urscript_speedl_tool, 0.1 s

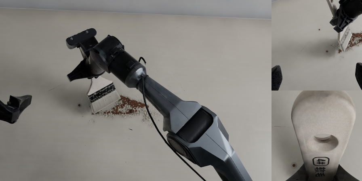R -138 702 420, -33 88 33, 82 9 57, 19. L -285 531 259, 27 74 61, 91 0 -41, 99. Camera 835, 0 90 44, 100 0 0

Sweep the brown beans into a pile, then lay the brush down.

speedl(in_tool([0.008, -0.080, 0.007, 0.40, 0.05, -0.54]), a=5) # right
rq_move(255) # right
speedl(in_tool([0.000, 0.000, 0.000, 0.00, 0.00, 0.00]), a=5) # left
rq_move(2) # left
